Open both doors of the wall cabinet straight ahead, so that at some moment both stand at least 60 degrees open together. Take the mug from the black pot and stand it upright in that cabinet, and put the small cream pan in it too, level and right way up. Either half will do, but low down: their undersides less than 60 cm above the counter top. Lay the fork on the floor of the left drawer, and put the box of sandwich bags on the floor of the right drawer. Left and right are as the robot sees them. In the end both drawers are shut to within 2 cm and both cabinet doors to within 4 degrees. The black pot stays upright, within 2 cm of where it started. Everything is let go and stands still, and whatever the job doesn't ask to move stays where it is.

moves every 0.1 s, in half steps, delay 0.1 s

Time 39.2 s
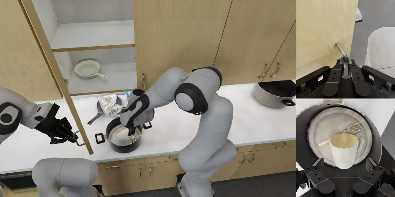C545 R468752426474597500537509407085e547614373 L423678361564577496494500400008e405662254

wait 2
R496514501
R490532503
R483554504
R480572501
R476582501
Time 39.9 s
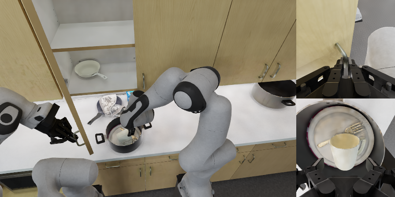C545 R467755427473596500537510408085e545616376 L423678361564577496494500400008e405662254

R472584500
R474572500
R475560503
R479540503
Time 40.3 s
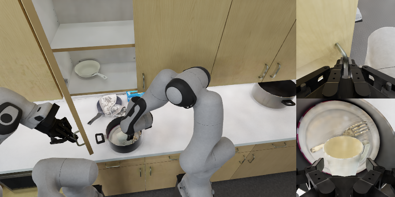C545 R465767426473596499537509407085e540621386 L423678361564577496494500400008e405662254

R483524504
R488510502
R490502503
R492496501
